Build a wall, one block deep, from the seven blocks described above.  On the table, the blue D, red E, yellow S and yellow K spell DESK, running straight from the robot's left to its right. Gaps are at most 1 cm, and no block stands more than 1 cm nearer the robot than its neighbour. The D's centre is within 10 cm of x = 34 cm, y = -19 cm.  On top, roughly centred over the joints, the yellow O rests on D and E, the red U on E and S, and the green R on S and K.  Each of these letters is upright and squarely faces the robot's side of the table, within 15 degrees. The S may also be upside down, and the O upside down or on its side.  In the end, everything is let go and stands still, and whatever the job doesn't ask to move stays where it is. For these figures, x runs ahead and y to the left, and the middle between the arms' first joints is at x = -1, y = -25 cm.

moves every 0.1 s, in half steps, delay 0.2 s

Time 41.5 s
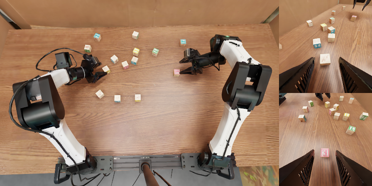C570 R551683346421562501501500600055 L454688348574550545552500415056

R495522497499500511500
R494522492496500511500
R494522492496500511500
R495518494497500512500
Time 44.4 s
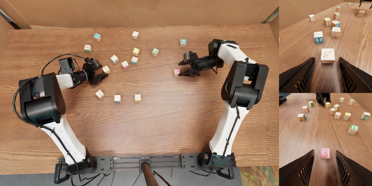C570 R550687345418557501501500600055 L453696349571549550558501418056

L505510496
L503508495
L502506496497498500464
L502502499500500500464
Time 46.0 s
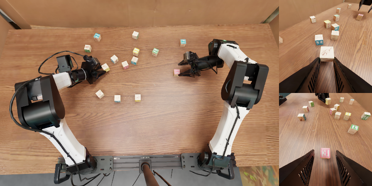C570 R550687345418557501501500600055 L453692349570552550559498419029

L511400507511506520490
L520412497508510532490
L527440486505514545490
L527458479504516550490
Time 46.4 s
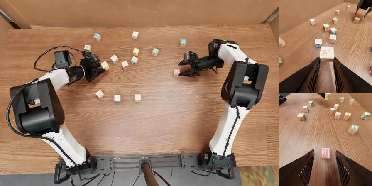C570 R550687345418557501501500600055 L455684347569556546558496419029

L524470479502516554490
L519472479502516557490
L518472481502516557490
L518470481502516557490
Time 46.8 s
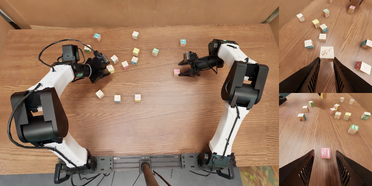C570 R550687345418557501501500600055 L462681340559573534550500413029

L515470480501514556490
L515470480501514556490
L515470480501514556490
L515470480499514554490
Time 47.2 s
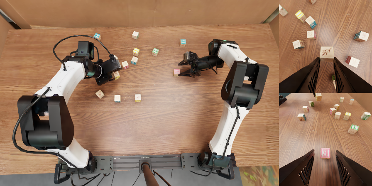C570 R550687345418557501501500600055 L469680332540589522539505408029

L515470480499512554490
L516470482501510553490
L518472484498508552490
L518476484497508551490
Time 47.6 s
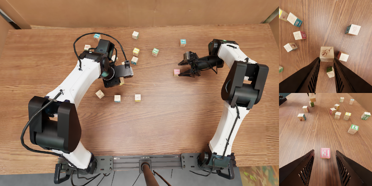C570 R550687345418557501501500600055 L475679325517598512526507404029

L518482488495506552490
L519486485495506552490
L523486484495506552490
L524486486497506551490
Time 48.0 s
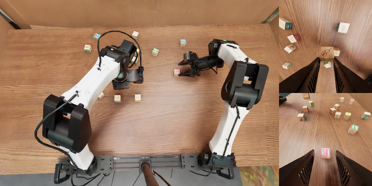C570 R550687345418557501501500600055 L481675319492600505514506401029

L524494486499506550490
L526504484497506548490
L517522489500504538490
L509534498502502529490
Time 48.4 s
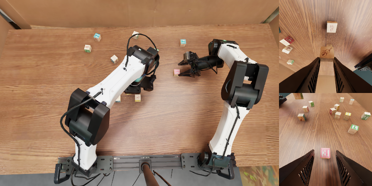C570 R550687345418557501501500600055 L487674312467594498506500400029

L498534501503500523490
L494524505504500518490
L492520503503500513490
L492520503502500509490
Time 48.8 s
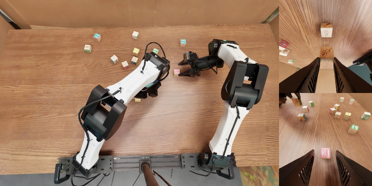C570 R550687345418557501501500600055 L490679310454589497503499400029

L490524503501500507490
L489528499499500508490
L488530497497502510490
L488530497497502510490
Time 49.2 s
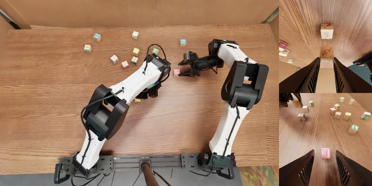C570 R550687345418557501501500600055 L490681310453588498504500400029

L488528497499502508490
L488522497499502508490
L488516497499500508490
L489512499498500507490
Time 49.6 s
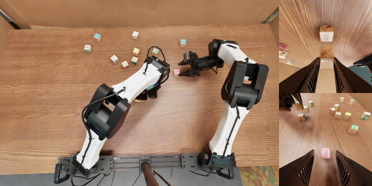C570 R550687345418557501501500600055 L489684309452588498504499400029

L490512500498502507490
L492512499498502507490
L490512500499502506490
L493510501
L493504501
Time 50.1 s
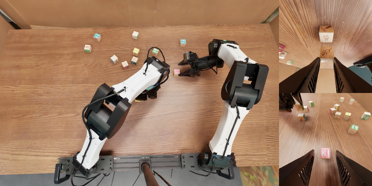C570 R550687345418557501501500600055 L489684309451587498503499400029

L496502501
hold
hold
hold
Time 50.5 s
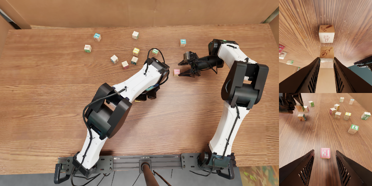C570 R550687345418557501501500600055 L488685310450587498503499400029

hold
R501514502 L500506500500500503490
R504530502500502500500 L502512499499500506490
R504540502 L502518499
R503544498 L503520500
R502540493 L504518502
R503538490 L503518500
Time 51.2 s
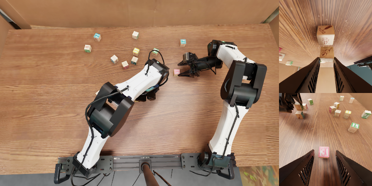C570 R551691346418558501501499600055 L488688309448585497502498400029

R501528492 L502520499
R503522490 L502520496
R501516492 L500518497
R501514492 L502516499
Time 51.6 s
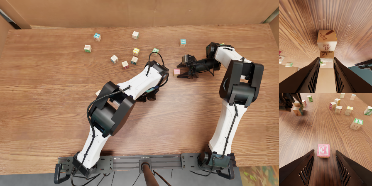C570 R551695346418557501501499600055 L488691310448585498502499400029

R501512492 L502510499
R503512490 L502508499
R501512492 L503504498
R502510493
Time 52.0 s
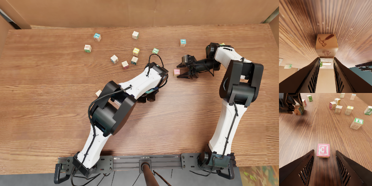C570 R551696346418557501501499600055 L488694309448585498502499400029

R503504498498502501464 L502502499502498499528
R502502499498502501464 L503502498502498499528
R500500500500500500485 L503500498500498500515
R500500500500500500492
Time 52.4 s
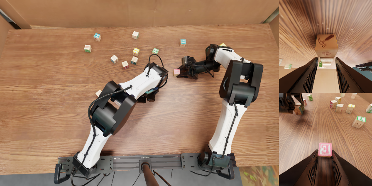C570 R551697345418557501501500600032 L488694309448585498502499400048

R500500500500500500492
R500500500500500500492
R502452509504500499490 L508450507505500496500
R502406516509500498490 L514402514507500492500
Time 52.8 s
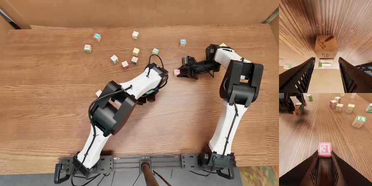C570 R551697345418557501502501600029 L488695309447585498503499400055

R503408520512500498490 L519410521510500490500
R505418532520500497490 L521436524514500486500
R505432529520500497490 L513460513511500488500
R502446522514500499490 L509468508508500491500
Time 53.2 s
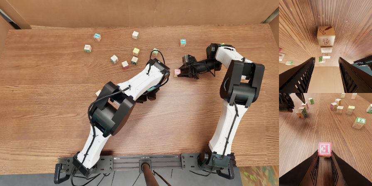C570 R551693344418557499502504600029 L488687310446584497503498400055

R502424519515498496490 L502464509508490491500
R504398518516498495490 L496460508508480491500
R505400509521494481490 L487464510508466491500
R504414499523492471490 L480472511508454491500
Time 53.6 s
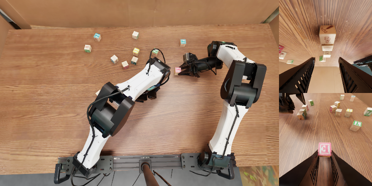C570 R551689345418557499502503600029 L488686310447584497504499400055

R504442486522488460490 L473478511508446491500
R502464473517486454490 L472486510507442492500
R497484461513484449490 L473492508505442491500
R502494460512484444490 L475498507507442489500
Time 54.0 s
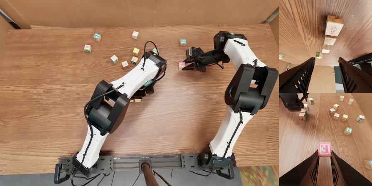C570 R553677345426568504499493600029 L485682311449585489524502403055

R506494462514486443490 L472502504507442489500
R511492466514486443490 L473502501505442491500
R513494464515486445490 L473498501505442491500
R514496466516488444490 L472496500505442491500
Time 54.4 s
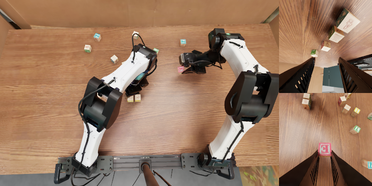C570 R552677339446584502488489599029 L480681312456587479550504413055

R515498465515488442490 L470494498505442491500
R517496466515488442490 L472492497503442490500
R518498468515488442490 L472490497503442490500
R519498469516488444490 L472488497505442491500
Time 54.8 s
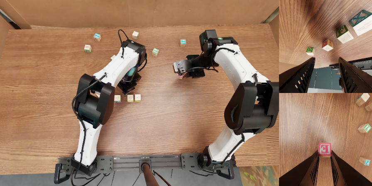C570 R552677333469595505476487596029 L475682313465589470572505431055

R521500468516488444490 L472486497504440492500
R522500470518488442490 L472484497504440492500
R522500470518488442490 L473484498503440490500
R523500471520488441490 L473484498503442490500
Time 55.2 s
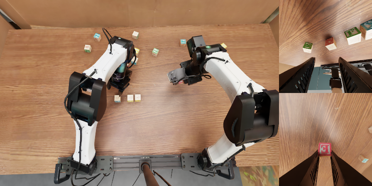C570 R553679328491599509467489594029 L471682313475589463587504450055

R524498473520490441490 L473484498503442490500
R526496474520490441490 L476484499501442492500
R524494476521490443490 L476486501501442492500
R524492479524488443490 L476486501499442493500
